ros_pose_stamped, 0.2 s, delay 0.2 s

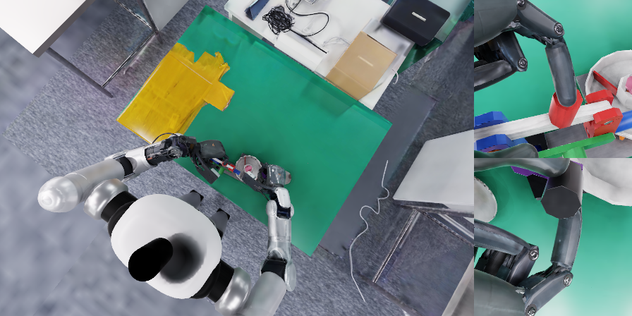R 423 -118 78, -1 41 -91, 97 23 10, 18, tips 70 131 57, 54 126 141, 33 96 74, 11 104 76, -12 113 68. L 327 45 161, -24 -46 -86, -74 65 -14, 31, tips 48 -126 90, 4 -136 149, -10 -96 73, -31 -98 75, -50 -97 68. Camera 291 -68 1117, 11 7 -99, 59 -80 1
right_pose: {position: {x: 0.4234, y: -0.1179, z: 0.0775}, orientation: {x: -0.598, y: -0.774, z: -0.163, w: 0.131}}
right_gripper: {position: 0.0182}
right_thumb: {thumb_x: 0.0695, thumb_y: 0.1312, thumb_z: 0.0571}
right_index: {index_x: 0.0539, index_y: 0.1258, index_z: 0.1410}
right_middle: {middle_x: 0.0328, middle_y: 0.0956, middle_z: 0.0738}
right_ring: {ring_x: 0.0108, ring_y: 0.1042, ring_z: 0.0761}
right_little: {little_x: -0.0115, little_y: 0.1134, little_z: 0.0675}
left_pose: {position: {x: 0.3269, y: 0.0454, z: 0.1614}, orientation: {x: 0.381, y: -0.885, z: 0.170, w: 0.207}}
left_gripper: {position: 0.0312}
left_thumb: {thumb_x: 0.0478, thumb_y: -0.1260, thumb_z: 0.0903}
left_index: {index_x: 0.0036, index_y: -0.1356, index_z: 0.1488}
left_middle: {middle_x: -0.0102, middle_y: -0.0960, middle_z: 0.0733}
left_ring: {ring_x: -0.0309, ring_y: -0.0975, ring_z: 0.0748}
left_little: {little_x: -0.0500, little_y: -0.0971, little_z: 0.0683}

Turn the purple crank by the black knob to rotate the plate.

right_pose: {position: {x: 0.4162, y: -0.1159, z: 0.0770}, orientation: {x: -0.599, y: -0.773, z: -0.162, w: 0.131}}
right_gripper: {position: 0.0123}
right_thumb: {thumb_x: 0.0701, thumb_y: 0.1311, thumb_z: 0.0575}
right_index: {index_x: 0.0539, index_y: 0.1259, index_z: 0.1410}
left_pose: {position: {x: 0.3268, y: 0.0453, z: 0.1613}, orientation: {x: 0.381, y: -0.885, z: 0.170, w: 0.206}}
left_gripper: {position: 0.0301}
left_thumb: {thumb_x: 0.0479, thumb_y: -0.1260, thumb_z: 0.0904}
left_index: {index_x: 0.0035, index_y: -0.1361, index_z: 0.1490}
left_middle: {middle_x: -0.0102, middle_y: -0.0960, middle_z: 0.0734}
